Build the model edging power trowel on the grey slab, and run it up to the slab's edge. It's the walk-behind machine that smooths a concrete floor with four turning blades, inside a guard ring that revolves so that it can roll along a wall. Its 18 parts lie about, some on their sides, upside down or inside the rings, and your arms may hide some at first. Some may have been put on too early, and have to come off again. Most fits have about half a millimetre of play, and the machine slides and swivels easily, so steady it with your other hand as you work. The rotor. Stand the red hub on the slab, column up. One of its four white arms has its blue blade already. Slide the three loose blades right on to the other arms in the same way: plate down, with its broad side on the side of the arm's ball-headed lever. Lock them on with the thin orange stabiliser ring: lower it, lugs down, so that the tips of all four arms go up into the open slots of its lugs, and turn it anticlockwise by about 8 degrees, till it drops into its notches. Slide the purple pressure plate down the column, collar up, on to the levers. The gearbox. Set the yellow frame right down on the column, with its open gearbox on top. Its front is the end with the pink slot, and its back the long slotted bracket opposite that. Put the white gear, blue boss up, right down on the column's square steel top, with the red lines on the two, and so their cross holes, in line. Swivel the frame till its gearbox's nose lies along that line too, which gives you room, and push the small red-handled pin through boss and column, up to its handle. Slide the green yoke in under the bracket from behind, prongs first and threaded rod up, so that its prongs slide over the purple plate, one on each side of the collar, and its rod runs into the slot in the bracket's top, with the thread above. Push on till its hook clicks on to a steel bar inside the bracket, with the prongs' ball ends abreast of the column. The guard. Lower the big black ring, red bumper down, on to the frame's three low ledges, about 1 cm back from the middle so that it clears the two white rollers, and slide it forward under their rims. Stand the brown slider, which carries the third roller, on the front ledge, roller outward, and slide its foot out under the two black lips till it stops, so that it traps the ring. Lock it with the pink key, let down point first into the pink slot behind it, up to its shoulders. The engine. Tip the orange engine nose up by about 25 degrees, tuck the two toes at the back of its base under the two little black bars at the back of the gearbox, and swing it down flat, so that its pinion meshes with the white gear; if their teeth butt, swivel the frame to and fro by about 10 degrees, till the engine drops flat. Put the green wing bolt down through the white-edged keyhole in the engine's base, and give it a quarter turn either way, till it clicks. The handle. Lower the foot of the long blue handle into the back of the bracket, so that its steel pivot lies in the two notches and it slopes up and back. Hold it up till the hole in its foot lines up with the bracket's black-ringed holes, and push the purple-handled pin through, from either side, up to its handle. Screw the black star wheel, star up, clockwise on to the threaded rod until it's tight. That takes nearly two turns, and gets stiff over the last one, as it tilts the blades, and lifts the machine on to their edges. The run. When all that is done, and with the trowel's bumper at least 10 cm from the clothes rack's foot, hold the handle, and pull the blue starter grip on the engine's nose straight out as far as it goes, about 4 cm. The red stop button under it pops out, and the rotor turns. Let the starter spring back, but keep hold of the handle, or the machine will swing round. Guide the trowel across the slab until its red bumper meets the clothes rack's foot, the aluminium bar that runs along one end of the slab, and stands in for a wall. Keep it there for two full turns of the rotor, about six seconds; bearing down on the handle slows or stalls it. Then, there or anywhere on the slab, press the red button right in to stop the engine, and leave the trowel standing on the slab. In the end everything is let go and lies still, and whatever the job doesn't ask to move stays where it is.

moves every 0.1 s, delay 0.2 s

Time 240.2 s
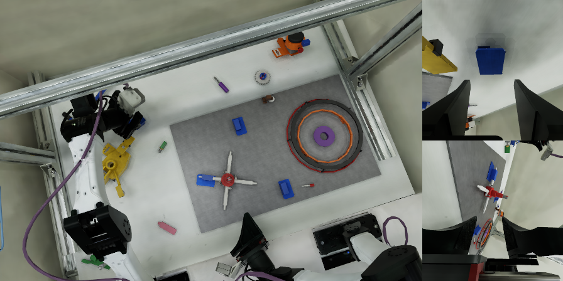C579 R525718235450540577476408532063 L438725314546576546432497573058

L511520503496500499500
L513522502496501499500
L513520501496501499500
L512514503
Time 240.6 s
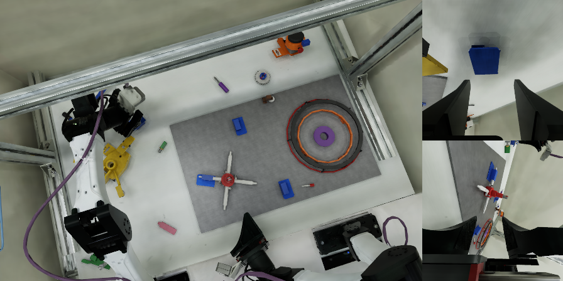C579 R525718235450540577476408532063 L438727316546575547431497572058

L511511504
L511512504
L510512503
L509510502
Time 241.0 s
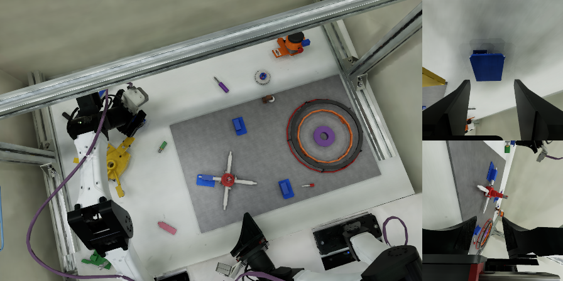C579 R525718235450540577476408532063 L440730317547576546432498573058

L508508501
L507506500
L507506500
L506506500
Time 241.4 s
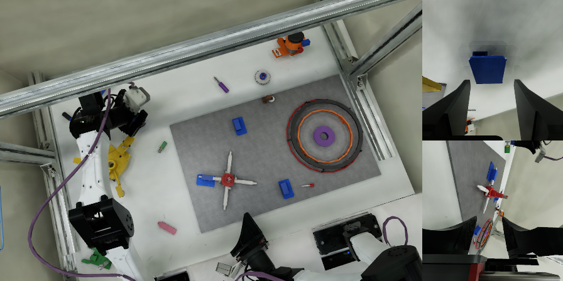C579 R525719235450540577476408532063 L441731317547576546432498573058

L506506500
L504505499
L501503499
hold
hold
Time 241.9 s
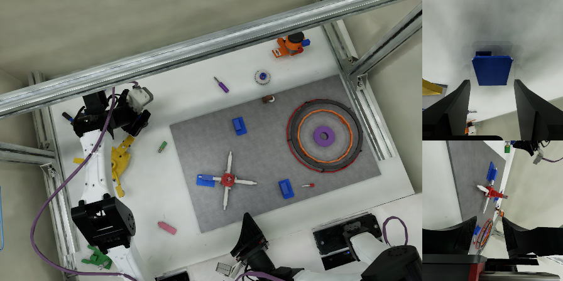C579 R525719235450540577476408532063 L443732317547576545432499573058

hold
L499499500500500500460
L499499500500500500460
L499500499500500500460
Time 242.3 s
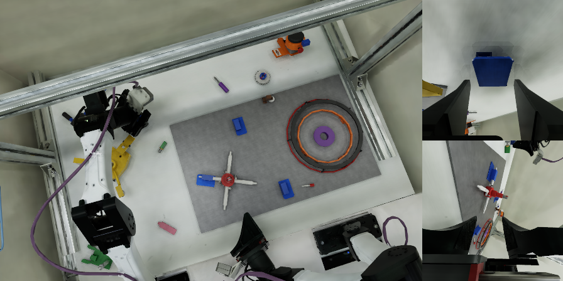C579 R525719235450540577476408532063 L443733317547576544432499573053

L499500500500500500466
L499499500500500500466
L499500500500500500466
L499499500
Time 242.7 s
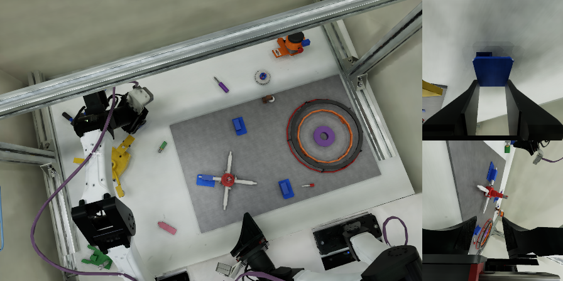C579 R525719235450540577476408532063 L443733317547577544432499573035

L499499500
L500499500
hold
R500499500499501502486 L500496500
R500497501498502505486 L500493500
R500495502495504511489 L501487500
R500492503492506516500 L502484499
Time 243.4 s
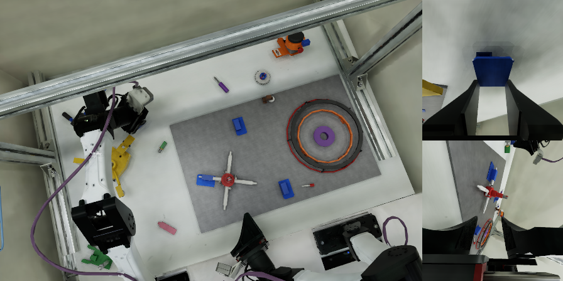C579 R525719235450540577477408532055 L443732317547576544432499573035

R500488503489507522500 L511481498498499497490
R500485504487509525500 L520478497497497494490
R500485504487509525500 L532475496496496490490
R499487504488509524500 L544471495496496487490
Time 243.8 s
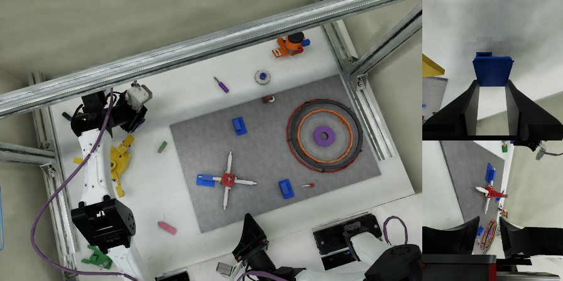C579 R525717235448539576488409539049 L443729318547576545431500573035

R500490504489508521500 L550465495497496486490
R500490504490508520500 L552458493497496484490
R500489505491507520500 L552452492498495483490
R500489504491507520500 L551448493498495483490
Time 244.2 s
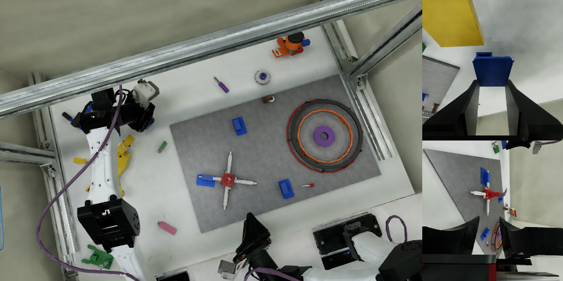C579 R524714235446537576508413548049 L452728316550576541428511569035

R501490505493506516500 L539454493500496486490
R500489505493506516500 L540455493499497485490
R500489505492507517500 L541457490498497485490
R501488505491507518500 L546454489497497483490
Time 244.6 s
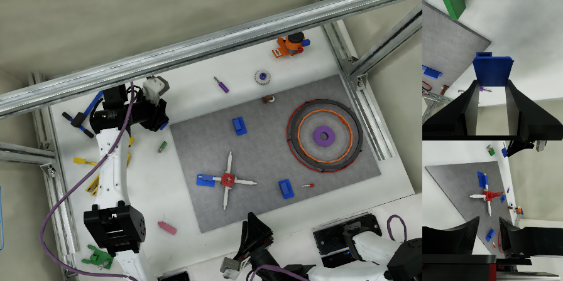C579 R524712235444535575522419554049 L464720315557572540426522564035

R501490505493506516500 L540458490499498486490
R501490505493506516500 L542455488499499486490
R501490505493507516500 L541454487498498485490
R501488505492507518500 L544452484496498484490
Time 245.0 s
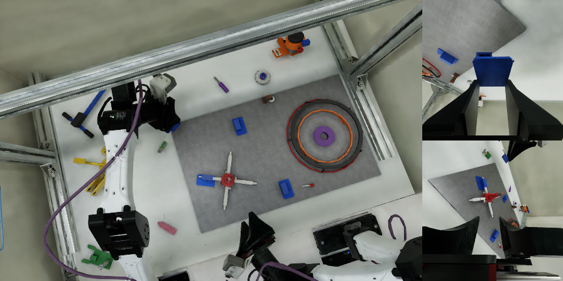C579 R524710235443534575534426559049 L474715313562568538427534559035

R501489506493506515500 L537457487498499486490
R501488506493506516500 L539455485498500486490
R501488506493507517500 L539455482497500485490
R501488505492507518500 L543453479495499484490
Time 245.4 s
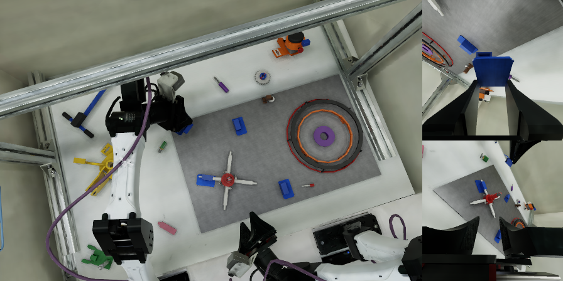C579 R523708235442532575544435562049 L483708310568564536429545554035

R501490505493506515500 L536457482497500487490
R501489505493506516500 L537455480497500486490
R501489506492506516500 L537454478496501486490
R501488506492507518500 L539453475494501485490
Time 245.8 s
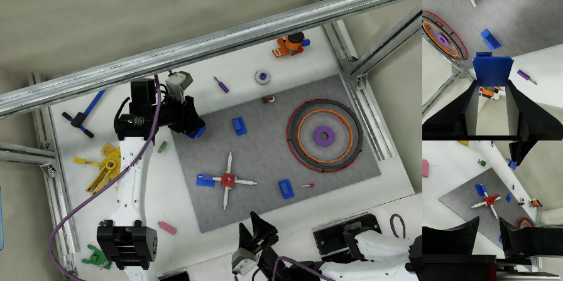C579 R523706235441530575554445564049 L493702306573560533432556548035

R501489506493506515500 L533457479496501487490
R501489505493506516500 L534456476495502487490
R501489505492506516500 L534456473493502486490
R501488505491506517500 L537454470492502485490
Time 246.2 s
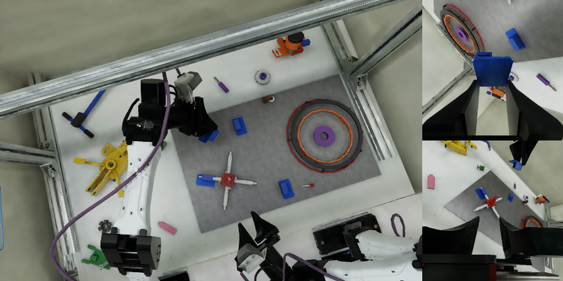C579 R523704236440527575562457565049 L502695301578556529437566542035

R501488505493505515500 L531459473494502487490
R501488505493505515500 L531457471494503487490
R502489506493506516500 L530455470493503487490
R502488506491506517500 L532454466491503486490
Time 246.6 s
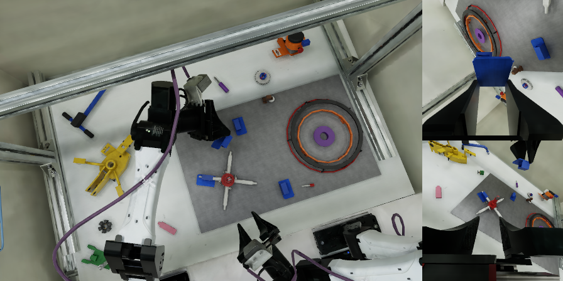C579 R522701236440526576569469566049 L510689295582551524443575533035

R502489506493506515500 L527459470494503488490
R501488506492505516500 L528458467493504488490
R501488505492505516500 L527456466492504488490
R502488506491506518500 L529455462489505487490
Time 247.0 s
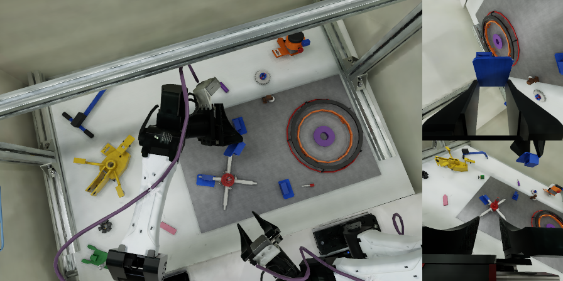C579 R522698236439523576574482565049 L518682289586547519450583525035

R501489505493505514500 L523462468492504489490
R502489505493505515500 L522460466492505489490
R502489505492505516500 L521460464490505489490
R502487506491505518500 L523457460489505488490
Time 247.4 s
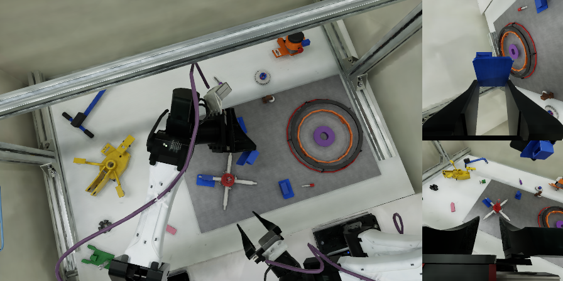C579 R522696236439521576578496563049 L525675282590542513456589516035

R502484506490506520500 L525455454487507488490
R502482507489506521500 L525453452487507488490
R502485506490505519500 L520456459489507489490
R503484506489505521500 L515463464490506491490
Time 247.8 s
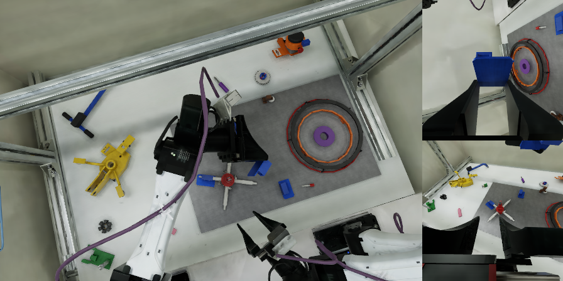C579 R522692237439518577579512560049 L531668274593537505462593504035

R504483506488505523500 L511467468492505492490
R504480506487505525500 L506474475495504493490
R505478507486506526500 L503478479498504494490
R505477507486506527500 L501480484501504495490
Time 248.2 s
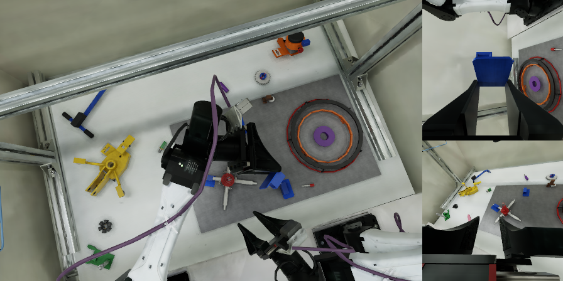C579 R523688238439515577577532555049 L536661267595533499467594493035

R505478507485505527500 L501483486502504495490
R506479508486505527500 L501484486503504495490
R506479508485505527500 L501484487503504496490
R507478507486504527500 L501486488503503496490
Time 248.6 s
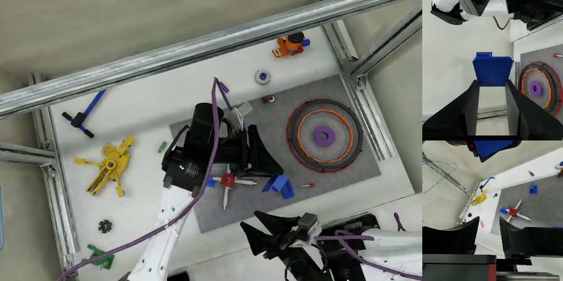C579 R524681239439510579568557546049 L537660265595531497469594490035

R507479507486504527500 L500489491503502497490
R508479507486503527500 L500494495502501498490
R509479508486503527500
R510478508486502527500 L501504502
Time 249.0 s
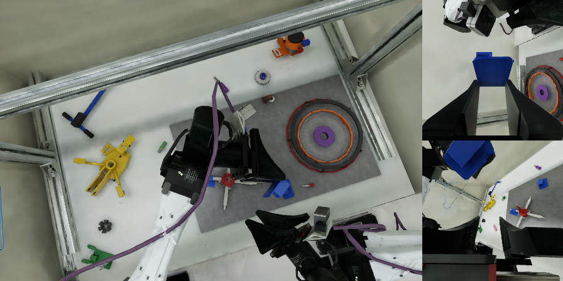C579 R526674240440505580553578534049 L537655262596528495472596494035

R510478508486502527500 L500506503
R511479507486502527500 L500505503
R511480507486501526500 L500504502
R512481507487501526500 L500504502
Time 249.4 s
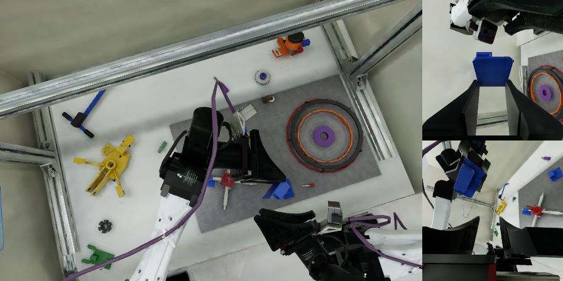C579 R529667243442500581531593522049 L537655262596527495473596495035

R513481507487501526500 L500504502
R513482507488501526500 L500504502
R512484506489500524500 L500504502
R510487505491500519500 L500504502
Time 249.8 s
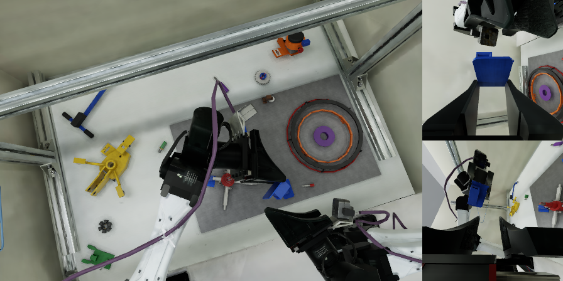C579 R533660244444496583507599509049 L537655262596527495473596495035

R508490504492499516500 L500503502
R506492504494499513500 L500503502
R505494503495499512500 L500503502
R505495503496499510500 L500503502
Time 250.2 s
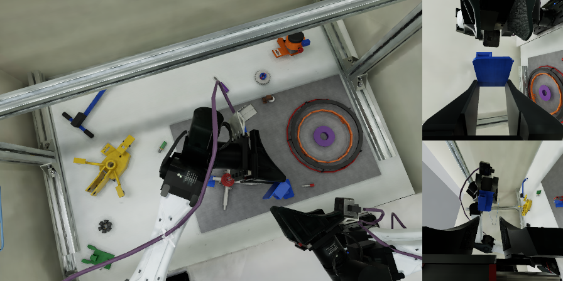C579 R537656246446493584487599500049 L537655261596527495473596494035

R503497501497499508500 L500503502
R503496502497499508500 L500503502
R503497502497499508500 L500503502
R502499501498498506500 L500502502
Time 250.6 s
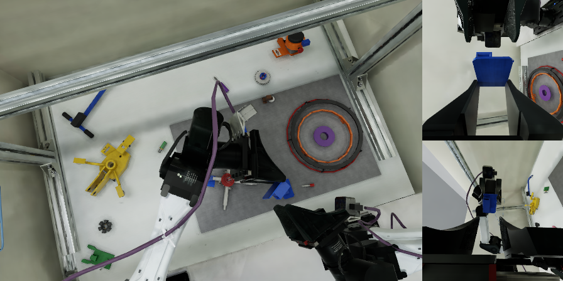C579 R539653247447492585477597496049 L537655262596527495473596494035

R501500501499498504500
hold
R498503500
R497503499
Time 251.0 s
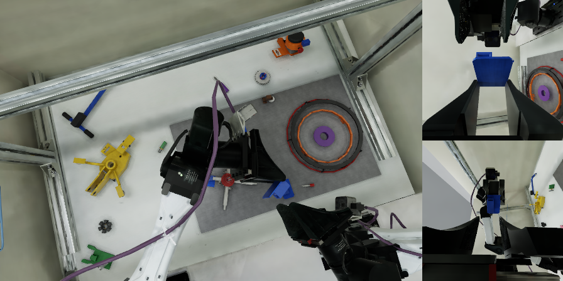C579 R540652248449491585471596493049 L537656262596527495473596494035

R496504498
R496502498
R497501497
R497500498
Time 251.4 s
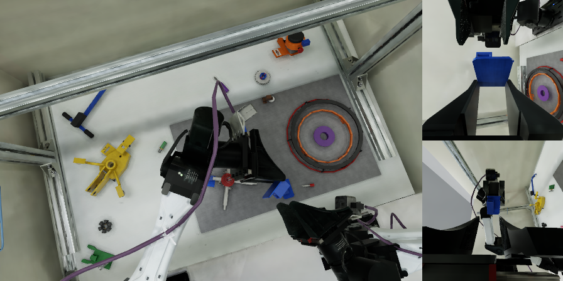C579 R540653248449491585471595493049 L537656262596527495472596493035

R498500499
hold
hold
hold
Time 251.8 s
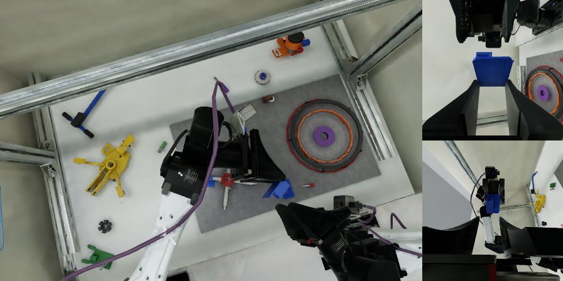C579 R540653248447490584471595493049 L537656262596528495472596493035

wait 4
R500500502
R499500503499501499500
R496500508
R494500509
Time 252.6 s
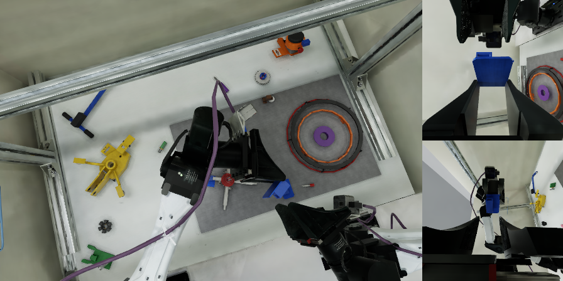C579 R540653248447490584471595493049 L537656262596527495472596494035

R494497508
R492495505
R492493504
R492490505
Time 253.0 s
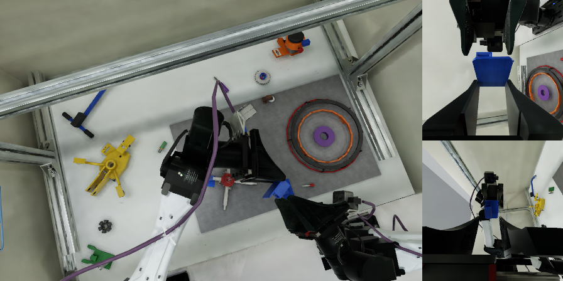C579 R540654251449491586471596493049 L537656262596527495472596494035

R493489505
R493488504
R493489504
R495489502
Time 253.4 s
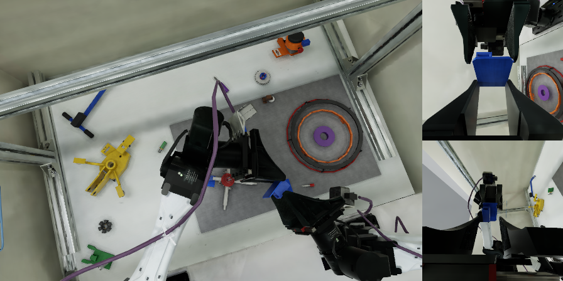C579 R538654253449491585472596493049 L537656262596527495472596494035

R497489500
R498489499
R499489499
R500488499
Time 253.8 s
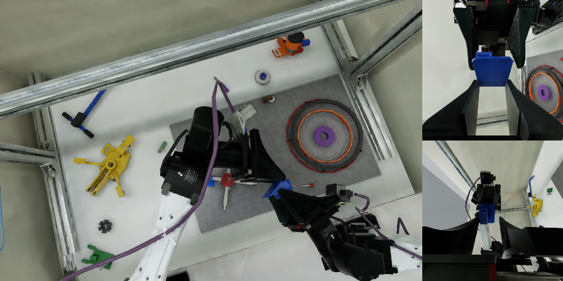C579 R536655254448492585474596493049 L537656262596527495472596494035

R501488500
R501489500
R500494500
hold
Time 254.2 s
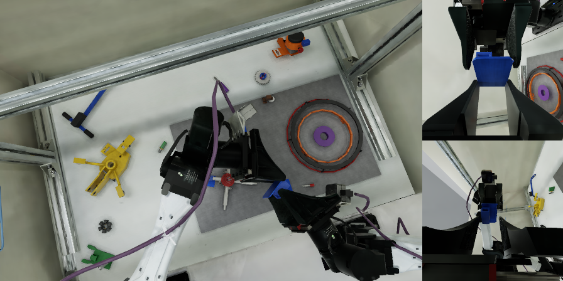C579 R536653254447492585473596492049 L537656262596527495472596494035

hold
hold
hold
hold
